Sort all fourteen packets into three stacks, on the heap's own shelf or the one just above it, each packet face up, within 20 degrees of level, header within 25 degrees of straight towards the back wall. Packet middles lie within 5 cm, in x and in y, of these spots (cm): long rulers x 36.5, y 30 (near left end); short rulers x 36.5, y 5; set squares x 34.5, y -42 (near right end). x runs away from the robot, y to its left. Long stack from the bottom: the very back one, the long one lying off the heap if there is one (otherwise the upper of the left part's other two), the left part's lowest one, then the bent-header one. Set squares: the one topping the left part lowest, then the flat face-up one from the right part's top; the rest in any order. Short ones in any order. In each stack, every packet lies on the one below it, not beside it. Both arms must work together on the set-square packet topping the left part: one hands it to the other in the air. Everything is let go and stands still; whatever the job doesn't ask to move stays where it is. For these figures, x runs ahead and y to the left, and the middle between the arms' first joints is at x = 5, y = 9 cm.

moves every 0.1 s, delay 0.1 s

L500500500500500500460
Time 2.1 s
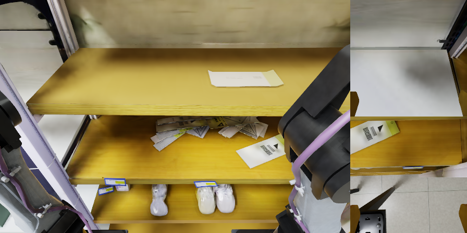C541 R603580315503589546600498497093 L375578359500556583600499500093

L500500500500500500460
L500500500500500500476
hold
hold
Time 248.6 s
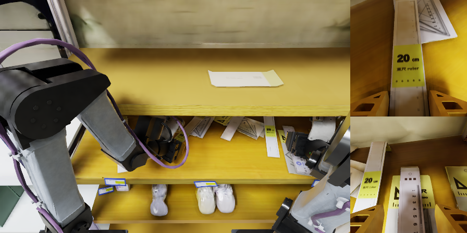C541 R596617359516544589598502482045 L499630366548559565580501441035

L498502499
L498495498501499499500
L497488498503499498500
L497481497505499496500
L498474498506500495500
L501474502507500495500
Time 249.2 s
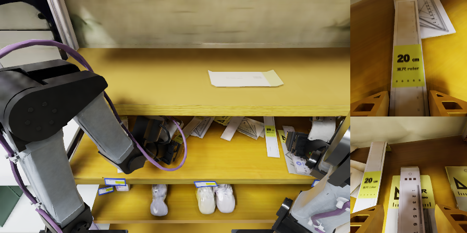C541 R596617359516544589598502482045 L497630364548558566580501441034

L503476505506499495500
L503483505505499496500
L503485505504499497500
L503484505504500497500
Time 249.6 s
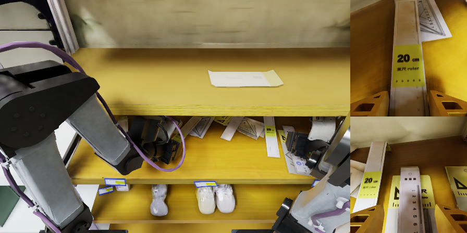C541 R596617359516544589598502482045 L497628364549556567581501441034

L504484505504500496500
L504485505504500497500
L503489504503499498500
L502493504
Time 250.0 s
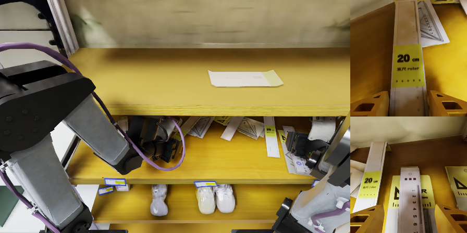C541 R596617359516544589598502482045 L497625365549554568581501441034

L502495503
L502496503
L502496503
L502496503
L502496503
L502497502
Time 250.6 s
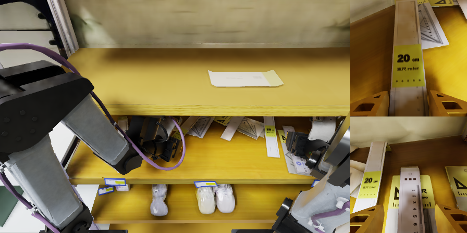C541 R596617359516544589598502482045 L497625365550554568581501441034

L501498501
hold
hold
hold
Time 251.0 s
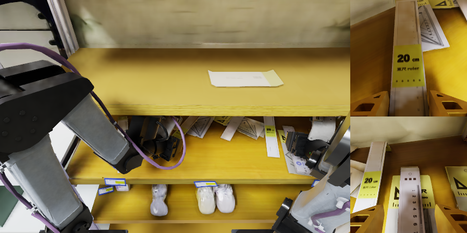C541 R596617359516544589598502482045 L497624365549553569581501441034

L501498498501500499500
L500497495502499498500
L499495490504499498500
L498496484504498498500
L494496475505497497500
L491494472506495496500
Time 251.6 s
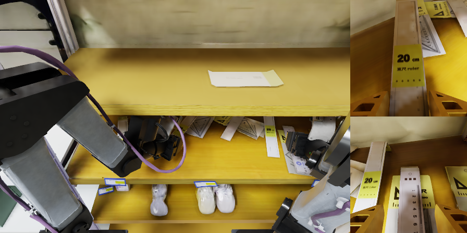C541 R596617359516544589598502482045 L498621364550548572582502443034

L484487472508492494500
L479480475509489493500
L471478486507484494500
L465481496503480496500
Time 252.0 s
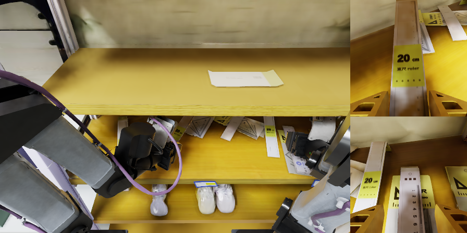C541 R596617359516544589598502482045 L495615355548537579585501447034

L460500501496477501500
L456524498489475507500
L454538496484475510500
L452539495484475510500
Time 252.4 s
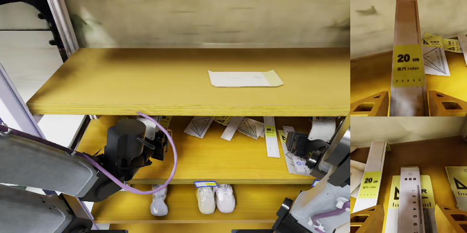C541 R596617359516544589598502482045 L486606357533530590594496467034

L451530494486476508500
L451525493488476507500
L454523491489478507500
L456522490490479508500
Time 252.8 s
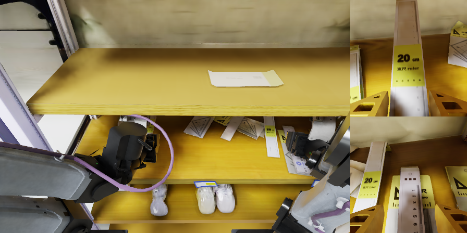C541 R596617359516544589598502482045 L475610356513538592599495488034

L458523492489481508500
L460523494489482508500
L464523497489485507500
L469522499490488505500
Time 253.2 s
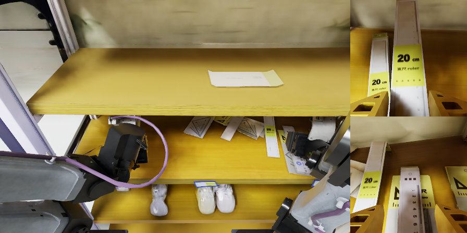C541 R596617359516544589598502482045 L465613355497543590600497505034

L474522500490490504500
L478523499490493504500
L487520497491497504500
L493516496492499503500
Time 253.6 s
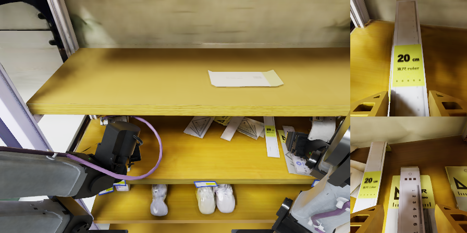C541 R596617359516544589598502482045 L458615356487546588599498516034

L498520495490501502500
L498526495489501502500
L498525495489501502500
L498524495489502502500
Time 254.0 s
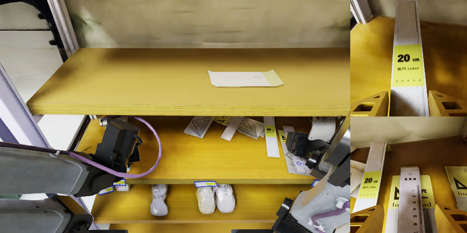C541 R596617359516544589598502482045 L457618356485549586598499518034

L499520496491502501500
L499522496491501501500
L500519496492501501500
L500517497494501500500
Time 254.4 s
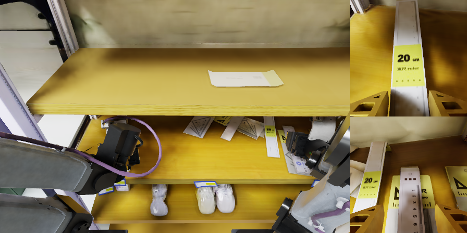C541 R596617359516544589598502482045 L457622355485553583598500518034

L500515498495501500500
L499516497495501500500
L499518496495501501500
L498516496495501501500
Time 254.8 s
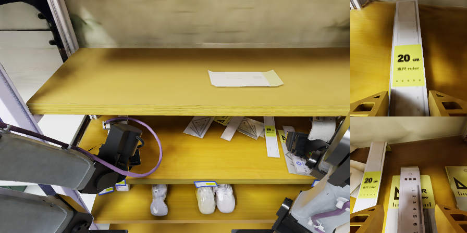C541 R596617359516544589598502482045 L457623356485554583598500518034

L497516494495501501500
L497514493495501501500
L496515493495501502500
L496516492494501502500
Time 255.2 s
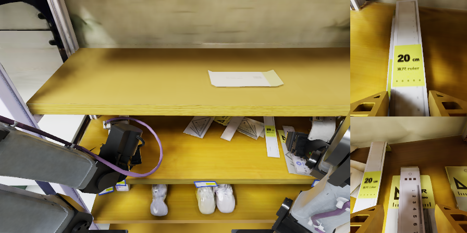C541 R596617359516544589598502482045 L458623357486553583598498518034

L496516492494501502500
L495516491494501502500
L496512493495501502500
L498507496497501502500
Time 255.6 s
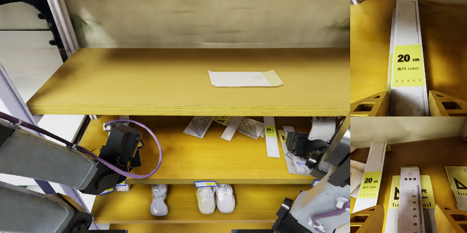C541 R596617359516544589598502482045 L457626355486556582598500517034

L499503498
L499502498
L499502499
L499502499
hold
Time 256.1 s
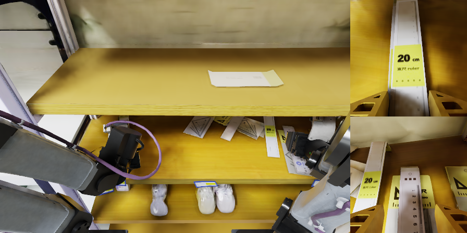C541 R596617359516544589598502482045 L457627355486557581599500517034

hold
hold
hold
L498500499
L496500499
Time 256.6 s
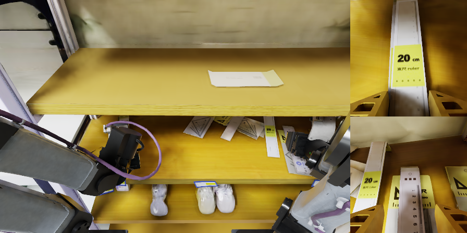C541 R596617359516544589598502482045 L457627355486557581599501517034

L497502499
L499502500
hold
hold
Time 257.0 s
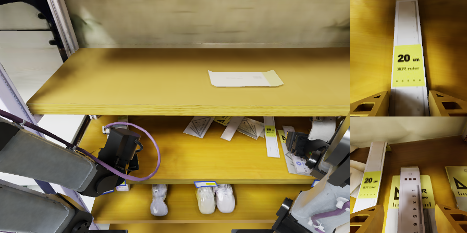C541 R596617359516544589598502482045 L455628354485558580598502517034

hold
hold
L501499500500500499514
L501499500500500499512
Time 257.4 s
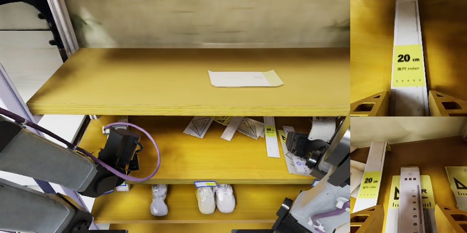C541 R596617359516544589598502482045 L456628354485557581599502517036

L501499500500500499508
hold
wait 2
L500492500502499500500
L500484500503499500500
